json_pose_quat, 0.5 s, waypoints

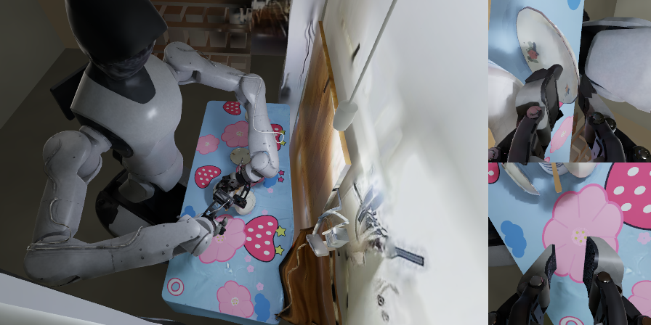R 373 -102 205, -7 57 -82, 98 -10 -16, 28. L 264 58 106, -64 -46 -62, -53 -32 78, 15. Camera 639 -389 1117, -28 50 -82, 87 50 1
{"right": {"position": [0.373, -0.102, 0.205], "rotation": [0.253, -0.721, -0.622, -0.168], "gripper": 0.028}, "left": {"position": [0.264, 0.058, 0.106], "rotation": [0.394, 0.789, -0.431, -0.189], "gripper": 0.015}}

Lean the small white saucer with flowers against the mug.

{"left": {"position": [0.289, 0.074, 0.099], "rotation": [0.395, 0.789, -0.431, -0.190], "gripper": 0.014}}
